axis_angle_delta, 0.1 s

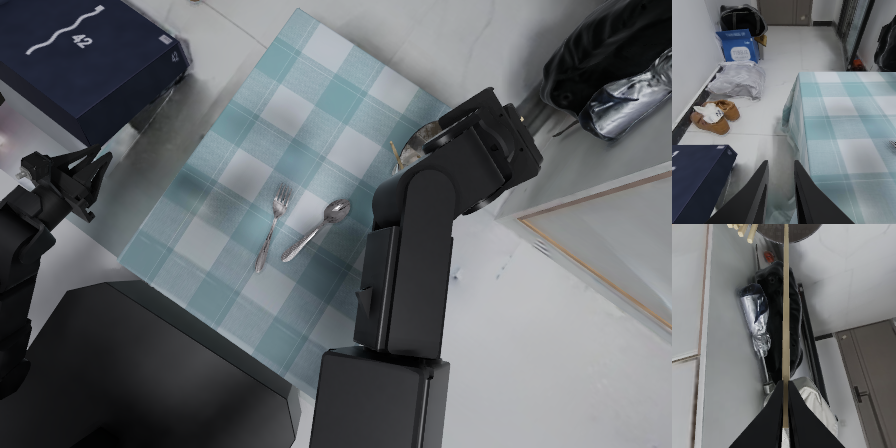R 736 -266 362, 67 -21 -72, 43 89 14, 3. L 443 220 174, 93 -2 -37, -3 -100 0, 19. Camera 486 -180 936, 8 5 -100, 53 -85 0

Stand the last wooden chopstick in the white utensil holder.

right position: 0.0 0.5 -1.8; rotation: 0.98 0.17 0.11 1.3; gripper: 0.0
left position: 0.0 0.0 0.0; rotation: 0.41 -0.91 -0.06 0.1; gripper: 2.0
